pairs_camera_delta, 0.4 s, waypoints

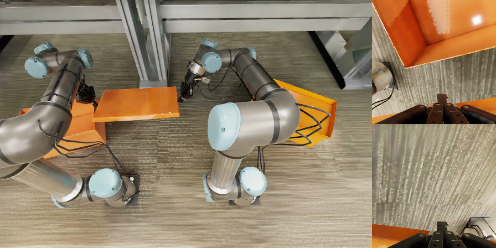R -27 -126 970, -44 74 51, 28 65 -71, 0. L -467 -98 943, 41 70 59, 11 -68 73, 0. Camera 998, -1 -51 -86

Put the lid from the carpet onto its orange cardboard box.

R: position x=-35 y=-5 z=-8 rotation rx=-0.1 ry=-0.3 rz=+0.3 grip=-1 | L: position x=-30 y=-1 z=-11 rotation rx=+0.0 ry=+0.2 rz=-0.1 grip=-1
